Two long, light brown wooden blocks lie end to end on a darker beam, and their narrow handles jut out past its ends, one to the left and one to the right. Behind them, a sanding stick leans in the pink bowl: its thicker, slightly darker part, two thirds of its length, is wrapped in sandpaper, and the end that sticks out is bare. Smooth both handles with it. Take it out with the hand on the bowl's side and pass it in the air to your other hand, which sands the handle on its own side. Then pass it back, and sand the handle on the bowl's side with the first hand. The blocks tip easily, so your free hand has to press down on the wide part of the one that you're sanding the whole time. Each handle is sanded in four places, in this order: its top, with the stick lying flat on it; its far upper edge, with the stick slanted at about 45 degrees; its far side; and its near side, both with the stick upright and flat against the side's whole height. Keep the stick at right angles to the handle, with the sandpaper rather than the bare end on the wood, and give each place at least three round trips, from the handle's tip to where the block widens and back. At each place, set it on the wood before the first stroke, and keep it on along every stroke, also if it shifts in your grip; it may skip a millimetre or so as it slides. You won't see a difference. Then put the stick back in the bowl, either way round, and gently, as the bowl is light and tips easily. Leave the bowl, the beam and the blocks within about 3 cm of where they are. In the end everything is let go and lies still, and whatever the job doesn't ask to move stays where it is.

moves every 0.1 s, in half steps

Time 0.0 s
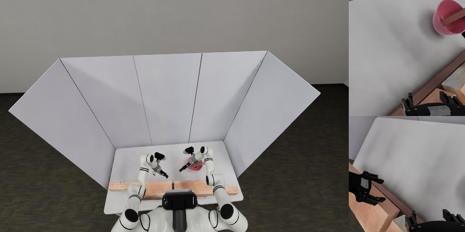C549 R520812369454588492572542555064e563735323 L479818358529596498584473452064e446744308

L498500502e500500500
L487498509502498502500e500498502
L475496521504498504500e498496504
L462492530506496506500e496494506
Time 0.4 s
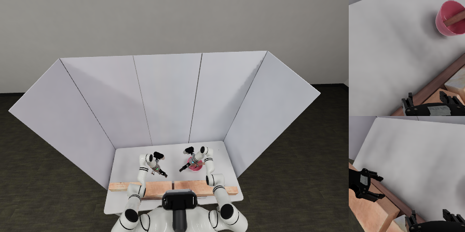C549 R520812369454588492572542555064e563735323 L476817360528596499585475453064e446743309

L450490537508494506500e494492508
L438486543510494509500e494492508
L425484544509492511500e493490510
L419482544509490513500e493488512
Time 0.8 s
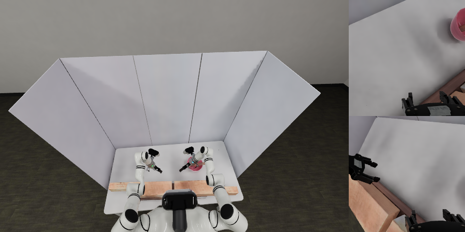C549 R520812369454588492572542555064e563735323 L463815368522597507588483456064e445741311

L410482541509490513500e491484514
L404478539507492512500e491482516
L398476532507490514500e491478518
L398474526505490514500e491478516
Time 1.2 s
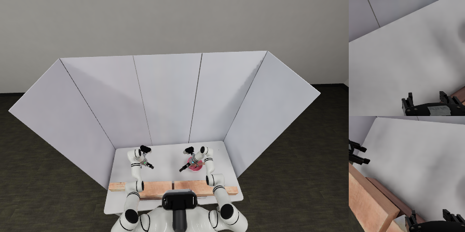C549 R520812369454588492572542555064e563735323 L443811375513598513592493462064e443738314

L397476514503490512500e491476518
L399476507501492512500e491474520
L406478497497492512500e491472520
L416480489496494508500e491470520
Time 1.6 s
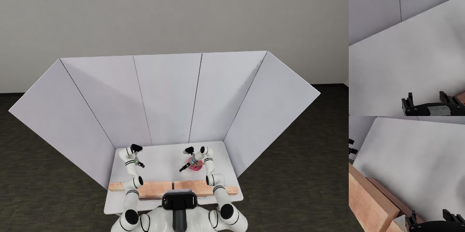C549 R520812369454588492572542555064e563735323 L424807375506599512595499467064e441732318

L425482482496498506500e491468520
L435484474494500506500e493470518
L448486469492502502500e493466518
L462488466490504497500e491464518
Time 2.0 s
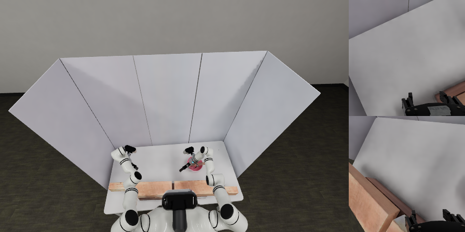C549 R520812369454588492572542555064e563735323 L413805368505600507594497467064e440726321

L474488467490508497500e491464516
L488488467490512495500e493464516
L502490468490516491500e493462514
L512488473493520490500e493462514
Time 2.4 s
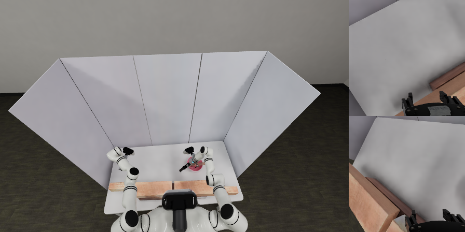C549 R520812369454588492572542555064e563735323 L413804360512599498590488457064e438719324

L519486477495522488500e493462512
L525484481495524488500e493462512
L529482488497528488500e493462510
L534478492501532486500e496462508
